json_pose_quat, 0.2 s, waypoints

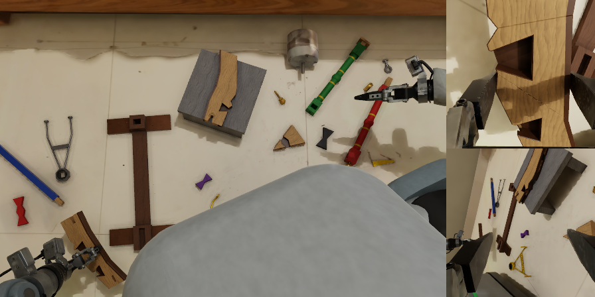R 260 -430 289, 41 79 -45, 14 -55 -83, 74. L 196 360 106, 19 -31 -93, 4 -95 32, 64. Camera 93 13 1203, 20 -9 -98, -41 -91 0
{"right": {"position": [0.260, -0.430, 0.289], "rotation": [0.475, -0.851, 0.042, -0.219], "gripper": 0.074}, "left": {"position": [0.196, 0.360, 0.106], "rotation": [0.159, 0.983, 0.037, 0.089], "gripper": 0.064}}

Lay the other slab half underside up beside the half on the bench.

{"left": {"position": [0.210, 0.331, 0.123], "rotation": [0.206, 0.972, 0.015, 0.115], "gripper": 0.024}}
